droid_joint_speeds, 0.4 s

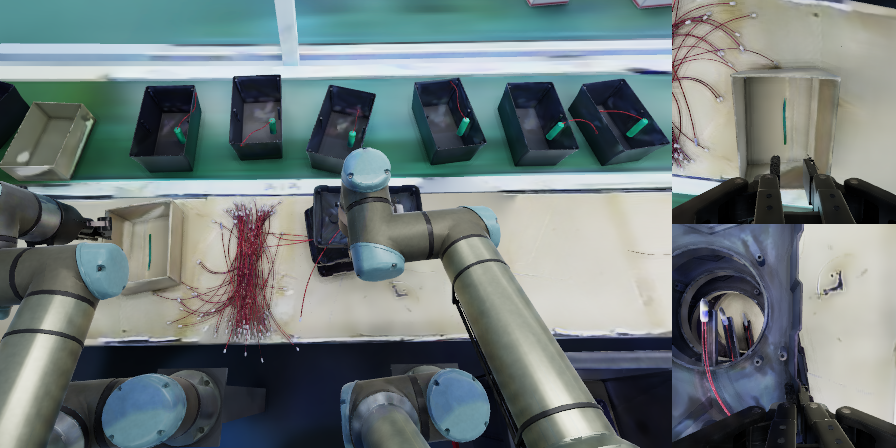R joints 96 -105 129 -115 -90 -84, 330 -106 157, 0 0 -100, -100 -2 0, 4. L joints 93 -119 132 -118 -89 -4, 332 432 227, 26 4 -97, -14 99 0, 22. Camera 21 -46 929, 43 -2 -90, -2 -100 2

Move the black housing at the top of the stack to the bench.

[-0.64, -0.20, 0.08, 0.12, 0.00, -0.03, 1.00, 0.00, 0.00, 0.00, 0.00, 0.00, 0.00, 0.75]
